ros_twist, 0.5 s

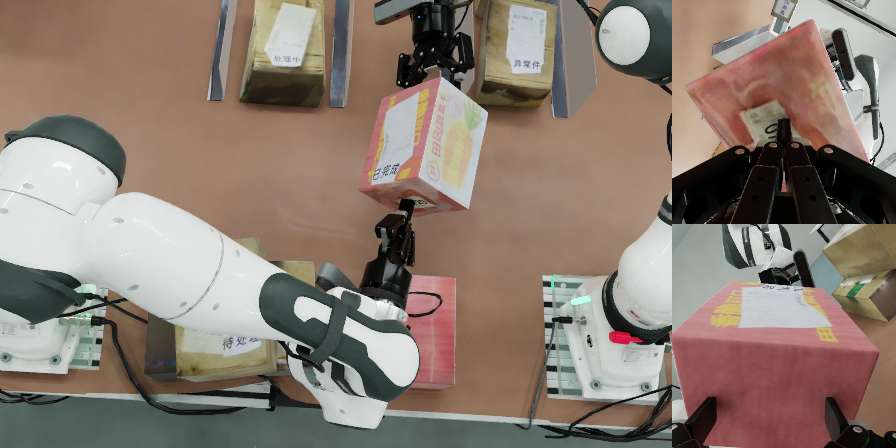R 304 -170 219, -97 -3 -22, 15 66 -74, 89. L 114 -123 224, 96 -24 -11, 20 39 90, 1. Camera -231 -14 1160, 31 0 -95, 4 -100 1

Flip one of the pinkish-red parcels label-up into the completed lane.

right_twist: {linear: {x: 0.043, y: 0.011, z: -0.037}, angular: {x: 0.48, y: -0.36, z: 0.27}}
right_gripper: {position: 0.089}
left_twist: {linear: {x: 0.050, y: 0.008, z: -0.039}, angular: {x: 0.53, y: -0.10, z: -0.21}}
left_gripper: {position: 0.000}
